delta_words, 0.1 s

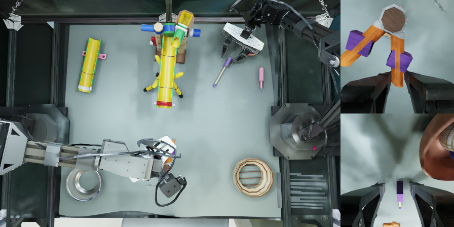R 226 842 273, -26 87 -42, 85 0 -52, 37. L -57 717 -64, -2 100 3, -77 0 -64, 15. Camera 854, 0 100 7, 100 0 0

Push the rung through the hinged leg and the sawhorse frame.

R down 2 near 7 tipnear 1 ccw 1 open 1 L right 0 tipaway 0 close 15
